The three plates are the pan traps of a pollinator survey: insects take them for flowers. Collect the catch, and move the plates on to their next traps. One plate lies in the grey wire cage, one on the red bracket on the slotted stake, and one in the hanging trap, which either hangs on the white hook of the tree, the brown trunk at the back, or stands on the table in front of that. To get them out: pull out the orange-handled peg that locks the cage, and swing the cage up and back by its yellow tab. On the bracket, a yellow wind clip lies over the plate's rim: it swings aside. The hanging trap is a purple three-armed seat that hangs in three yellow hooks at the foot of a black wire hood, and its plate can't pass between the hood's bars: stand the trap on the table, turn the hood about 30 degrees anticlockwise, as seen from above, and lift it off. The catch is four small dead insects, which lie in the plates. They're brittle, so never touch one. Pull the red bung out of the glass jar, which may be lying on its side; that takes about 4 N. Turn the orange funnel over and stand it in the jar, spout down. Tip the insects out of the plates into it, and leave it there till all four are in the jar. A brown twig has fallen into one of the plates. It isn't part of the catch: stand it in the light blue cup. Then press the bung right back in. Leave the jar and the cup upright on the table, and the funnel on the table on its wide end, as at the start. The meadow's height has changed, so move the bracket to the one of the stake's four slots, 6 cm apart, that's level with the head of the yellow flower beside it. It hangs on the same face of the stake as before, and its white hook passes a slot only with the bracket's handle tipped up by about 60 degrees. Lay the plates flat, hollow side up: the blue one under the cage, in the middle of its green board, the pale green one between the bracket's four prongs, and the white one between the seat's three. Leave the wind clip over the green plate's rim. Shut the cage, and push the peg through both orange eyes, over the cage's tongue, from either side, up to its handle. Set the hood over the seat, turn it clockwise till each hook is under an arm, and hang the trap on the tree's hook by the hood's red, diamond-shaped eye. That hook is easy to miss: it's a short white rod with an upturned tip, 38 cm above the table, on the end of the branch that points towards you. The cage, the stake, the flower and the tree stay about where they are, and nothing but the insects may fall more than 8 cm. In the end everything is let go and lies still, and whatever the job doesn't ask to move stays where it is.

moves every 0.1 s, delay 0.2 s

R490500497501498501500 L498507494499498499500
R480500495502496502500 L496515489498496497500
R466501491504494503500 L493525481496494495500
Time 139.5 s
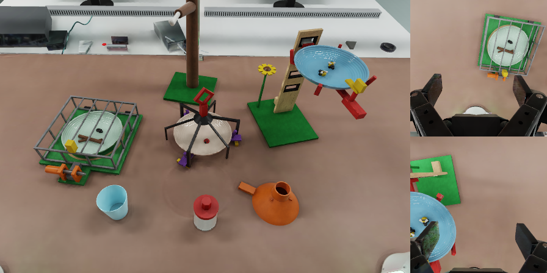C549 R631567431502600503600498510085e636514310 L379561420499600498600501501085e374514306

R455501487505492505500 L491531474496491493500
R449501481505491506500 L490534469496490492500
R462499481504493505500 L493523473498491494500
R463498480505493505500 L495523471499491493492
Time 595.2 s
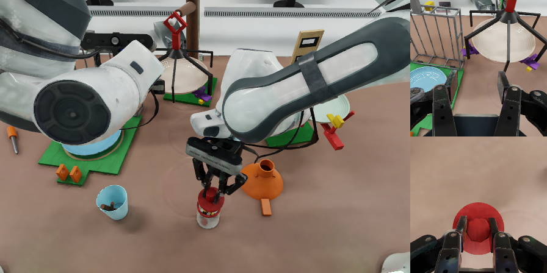C549 R513646328481591463413502548026e613517309 L470595375497555584600500504050e371511277

R498498502
R499498501
hold
hold
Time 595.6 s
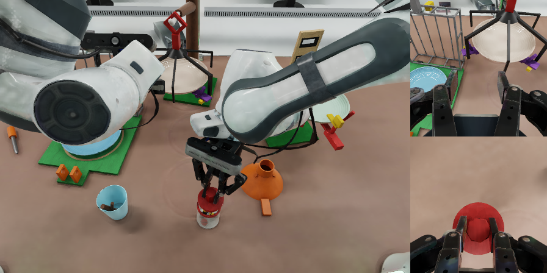C549 R512646329481591463412501548026e613517309 L470595375497555584600500504050e371511277

R499503500
R499507500
R499510500
R499513500
R500514499
R500515499
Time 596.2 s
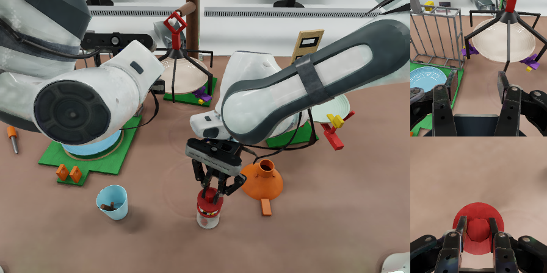C549 R512647329481591463412501548026e612518310 L470595375497555584600500504050e371511277

R500515499
R500514498
R501510498
R501510498
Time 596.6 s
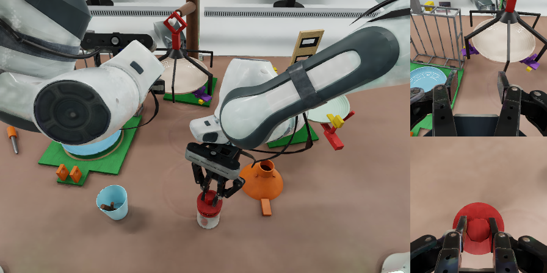C549 R512651329480591462412501548026e611519313 L470595375497555584600500504050e371511277

R501510498
R501510498
R501511497
R501511497
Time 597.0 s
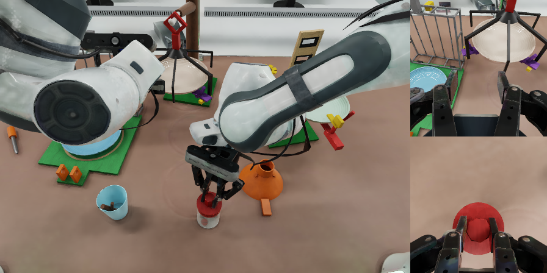C549 R512654329480590462412501548026e610520315 L470595375497555584600500504050e371511277

R502511497
R502511497
R502511497
R502511497
R502511497
R502511497
R502511497
R502511497
R502511497
R502511497
R502511497
R502511497
R502511497
R502511497
R501506498
R500501500500500500490
R500501500500500500523
R500501500500500500523
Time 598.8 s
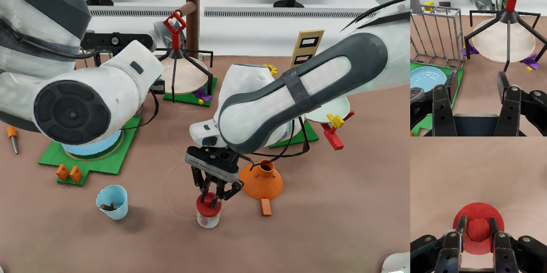C549 R512654329480590462412501547026e609521315 L470595375497555584600500504050e371511277

R500501500500500500523
R500501500500500500515
hold
hold
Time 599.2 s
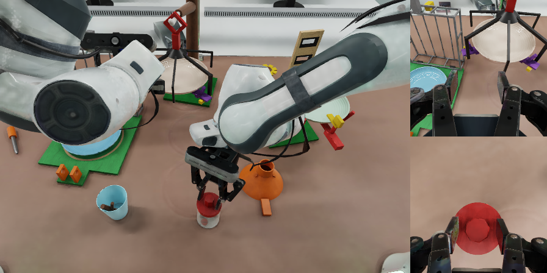C549 R512654329480590462412501547047e609521315 L470595375497555584600500504050e371511277

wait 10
R502493502 L501494508499501501500
R503487505 L502488516497501502500
R506475510 L503477534492501504500
R510464513 L504469549488502505500
